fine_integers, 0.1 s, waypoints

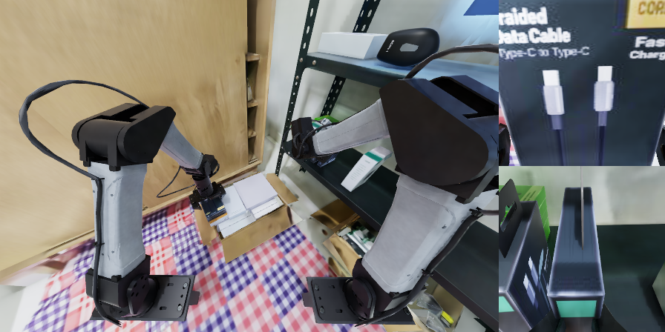R 438 -314 514, 47 -83 -29, -87 -49 0, 14. L 321 186 281, -2 0 -100, 52 -85 -1, 98. Camera -6 0 863, 69 1 -72, 1 -100 0
43819,-31403,51376,18451,-10789,13665,1405,32123,18592,28147,-30211,-8513,334,9782

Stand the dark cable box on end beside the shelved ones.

44425,-31997,50176,18831,-10540,13522,0,32325,18394,27347,-30181,-8732,256,9820
